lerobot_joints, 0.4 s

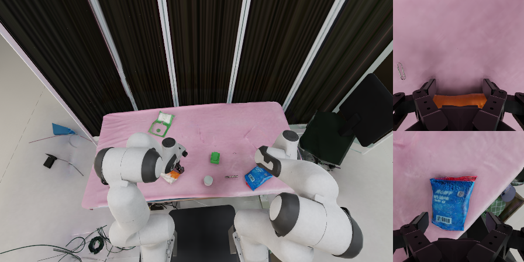R joints -5 -23 -20 -163 -12 141 -11, 322 -390 155, -1 0 -100, -76 -65 0, 85. L joints 4 14 -14 -153 13 166 -26, 397 156 15, -1 -1 -100, -66 -75 1, 70. Camera -132 21 1235, 55 -1 -83, -4 -100 -2
{"right_j1.pos": -5.1, "right_j2.pos": -22.7, "right_j3.pos": -20.1, "right_j4.pos": -162.8, "right_j5.pos": -11.9, "right_j6.pos": 140.6, "right_j7.pos": -10.6, "right_grip.pos": 100, "left_j1.pos": 4.3, "left_j2.pos": 14.0, "left_j3.pos": -14.4, "left_j4.pos": -153.2, "left_j5.pos": 12.9, "left_j6.pos": 165.8, "left_j7.pos": -25.8, "left_grip.pos": 82}

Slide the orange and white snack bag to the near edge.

{"right_j1.pos": -5.1, "right_j2.pos": -22.7, "right_j3.pos": -20.1, "right_j4.pos": -162.8, "right_j5.pos": -11.9, "right_j6.pos": 140.6, "right_j7.pos": -10.6, "right_grip.pos": 100, "left_j1.pos": 9.0, "left_j2.pos": 7.7, "left_j3.pos": -15.5, "left_j4.pos": -162.1, "left_j5.pos": 11.7, "left_j6.pos": 169.4, "left_j7.pos": -17.8, "left_grip.pos": 82}
